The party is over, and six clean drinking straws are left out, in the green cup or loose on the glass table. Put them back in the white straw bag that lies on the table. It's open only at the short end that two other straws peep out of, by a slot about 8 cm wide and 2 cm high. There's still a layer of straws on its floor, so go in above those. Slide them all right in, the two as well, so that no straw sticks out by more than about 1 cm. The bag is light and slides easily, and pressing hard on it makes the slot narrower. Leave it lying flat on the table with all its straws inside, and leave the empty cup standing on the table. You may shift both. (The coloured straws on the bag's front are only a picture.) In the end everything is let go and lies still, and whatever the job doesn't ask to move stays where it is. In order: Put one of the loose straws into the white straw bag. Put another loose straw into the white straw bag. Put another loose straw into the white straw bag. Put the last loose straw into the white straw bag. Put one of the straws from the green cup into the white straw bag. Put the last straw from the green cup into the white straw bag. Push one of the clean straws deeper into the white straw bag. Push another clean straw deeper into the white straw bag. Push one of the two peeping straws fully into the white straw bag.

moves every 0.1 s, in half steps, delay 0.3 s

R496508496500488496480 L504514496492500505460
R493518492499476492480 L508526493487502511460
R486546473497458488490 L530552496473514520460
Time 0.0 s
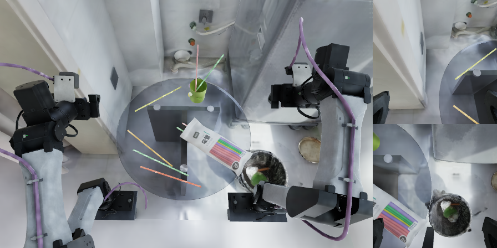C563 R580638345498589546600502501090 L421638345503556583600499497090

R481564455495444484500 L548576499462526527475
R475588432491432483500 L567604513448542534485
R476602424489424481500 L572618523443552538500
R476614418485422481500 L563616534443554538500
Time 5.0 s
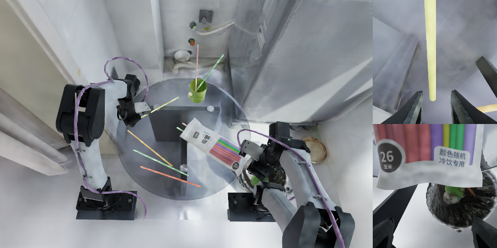C563 R570700308489599509559499581070 L440713359491599494557500418026

L501506508
L501506508
L501506508
L498496500500502500500
L497486492
L502480502
L505474510504502500500
L507484516
L510494529510502499500
L508500525510502499500
L505506520506502500500
L503506516506500500485
L503504514504500500485
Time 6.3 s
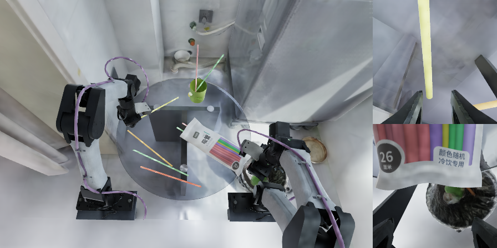C563 R570700308489599510559499581070 L441712358491599493556499417026

L503504512504500500492
L503502512
L503502512
L503504512
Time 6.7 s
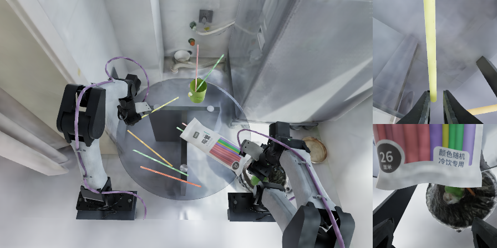C563 R570700308489599510559499581070 L441713359491599494556500417011

L503502512504500500494
L503502512504502500494
L501502512
L501502512
L501502512
L501502510
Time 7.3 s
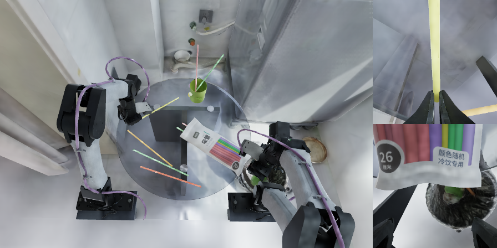C563 R570700308489599510559499581070 L441713359491599494556500417004

R503508514506500500500 L498490500498504500500
R506516526512500497500 L495476490494506500500
R506538522512502497500 L496456506498524500500
R505562508506506500500 L497438520502540500500
R497564492496506500500 L502442550510568501500
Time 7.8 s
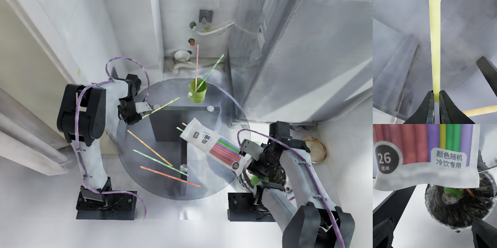C563 R570700310489599512559497581070 L441713360491599494555500417004

R491550491494508502500 L503452570516592501500
R486532497494506502500 L504464576516604503500
R482524497494504500500 L506474580516608503500
R483518493494500500500 L508480580514608503500
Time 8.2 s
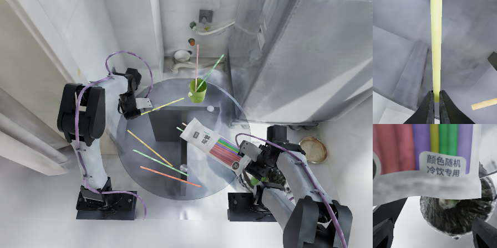C563 R570707311490599514560495580070 L442708366491600500537503407004

R487518487492498501500 L508482580514606503500
R495516484494500500500 L506480582516596503500
R499514484494502500500 L506480584520588501500
R499514484494502500500 L512500559516562499500
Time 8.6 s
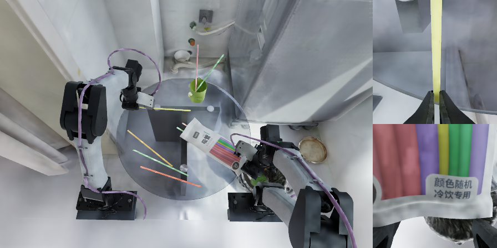C563 R567709312489599512560497580070 L444705377492599511493511401004

R499512484494502500500 L521522537512540497500
R501512484494500500500 L520530503502520496500
R501512484 L517532479494508496500
R501512486 L512520473492504497500
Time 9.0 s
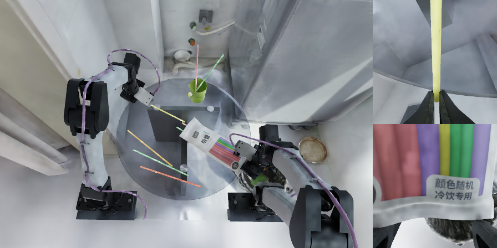C563 R567709312489599512560497580070 L445705390497597522453518414004

R499508490 L513508479494502496500
R500504496 L509502483494502496500
L507500483494500496500
L505500484494502496500
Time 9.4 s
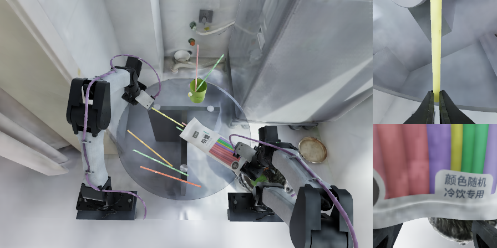C563 R567711310489599510560499580070 L446710390498597523447518417004

L505500486496502496500
L505498488
L503498490
L504494494
L502494496
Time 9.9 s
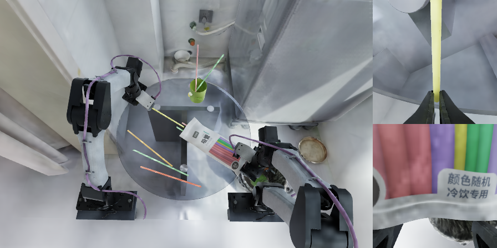C563 R567711310489599510560499580070 L447711390499598522447518417004

L502494496
L500492498
L500492500
L500490502
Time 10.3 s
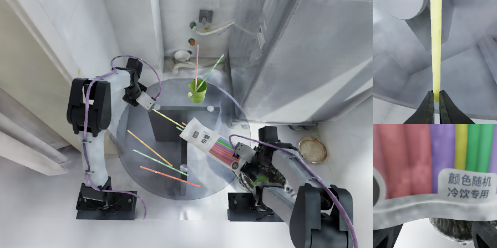C563 R567711310489599510560499580070 L447711389500598521447518417004

L500490504
L500490504
L500490504
L500490504
L500492504
L500494504
hold
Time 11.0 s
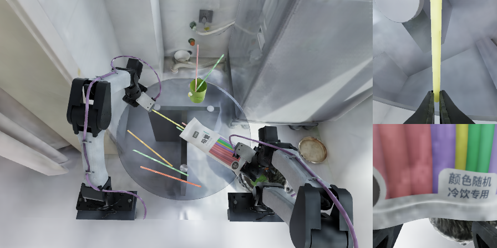C563 R567711310489599509560499580070 L447711388500598520447517417004

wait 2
L504494502502498500500
L508488501504496500500
L518488495
L525492488
L525494480498496500500
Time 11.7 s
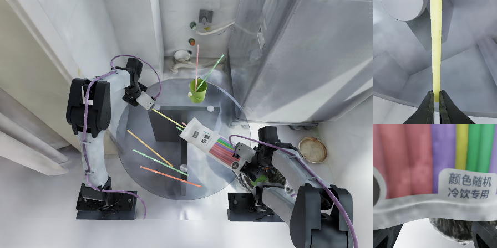C563 R567711310489599509560499580070 L448710388501598521446518418004

L522496476496496502500
L523492480496498500500
L521488484498500498500
L508490493
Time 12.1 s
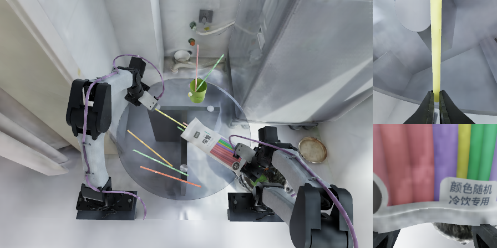C563 R567711309489599509560499580070 L451708388500597523446519418004

L498494498
L500500496498494498500
L504504494500492498500
L513504487500492498500
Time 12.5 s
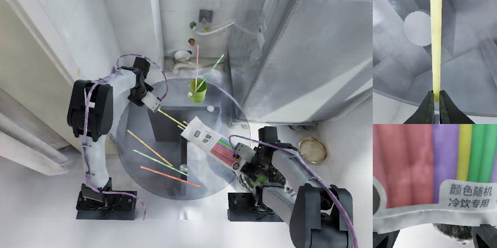C563 R567711309489599509560499580070 L454706386500597523444519419004

L525504482500494498500
L535504481
L537504483
L525510486502498500500
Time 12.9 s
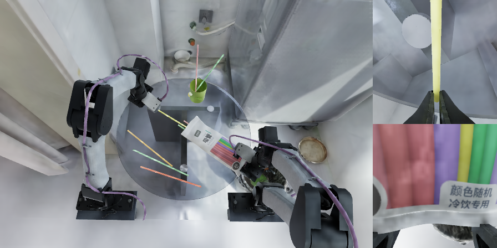C563 R567711310489599509560499580070 L455706385500598522446518418004

L515516489500498500500
L506512496
L502508502
L500506504
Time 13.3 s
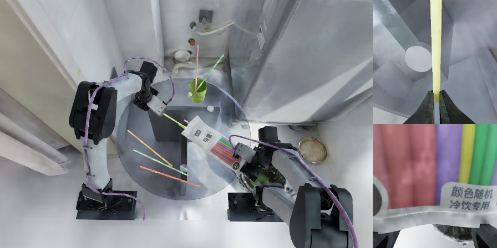C563 R567711310489599509560499580070 L461707381501598520445518418004

L500506504
L500506504
L500506504
L500506502
L500504502
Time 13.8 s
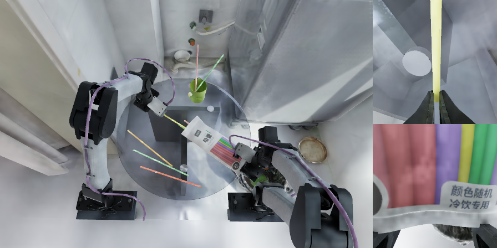C563 R567711310489599509560499580070 L461708380501598520445517418004

L500504500
hold
hold
L498504498
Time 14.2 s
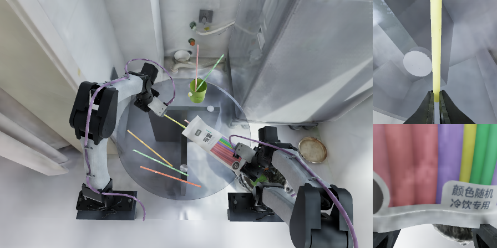C563 R567711310489599509560499580070 L461708380501598521446518418004

L498504498
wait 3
L506506496496502502500
L513512491494502502500
L533512482492504505500
L548514472488504505500
L565514453485500509500
L572514439483494511500
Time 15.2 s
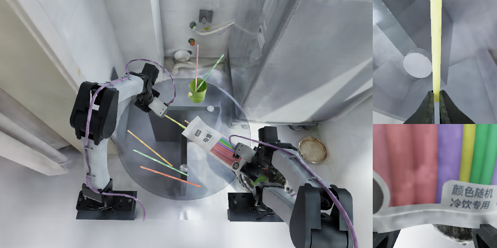C563 R567711310489599509560499580070 L462708380500598521445518418004

L577510428481492511500
L577510422479492514500
L577510426481492513500
L577510426481492513500
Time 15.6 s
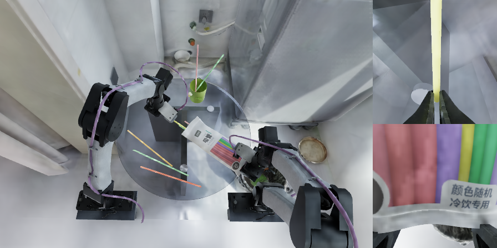C563 R567711310489599509560499580070 L472709374499599517443513419004

L570508437485494513500
L560508447487496511500
L542508467490498507500
L527508482494500504500
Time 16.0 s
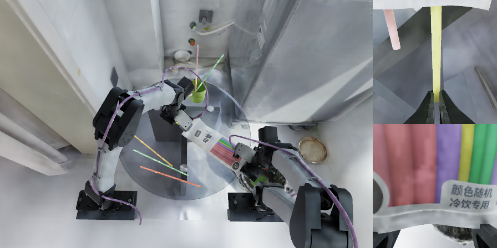C563 R567711310489599509560499580070 L490709362494599510441505419004

L512508493494500504500
L504510496494500504500
L500510498494500504509
L498510496494500504509
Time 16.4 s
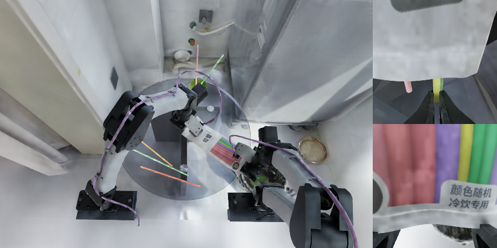C563 R567711310489599509560499580070 L498709357493599508440502420004

L498508496494500504506
L498510496496500504500
L498508496
L496506496
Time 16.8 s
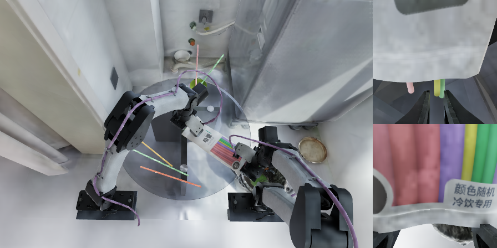C563 R567711310489599509560499580070 L499709357493599508440502420012

L488488505498502502500
L479472514500504500500
L464464525504506500513
L450458532510508497513
